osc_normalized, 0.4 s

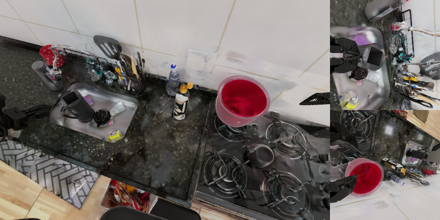R 494 -301 367, 20 65 -73, 96 3 28, 59. L 352 631 119, 77 -19 -61, -23 -97 1, 0. Camera 163 8 815, 44 14 -89, 31 -95 0

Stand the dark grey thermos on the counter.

[0.000, 0.000, 0.000, 0.000, 0.000, 0.000, -0.27, -0.047, -0.023, -0.097, 0.028, 0.112, 0.080, 1.00]
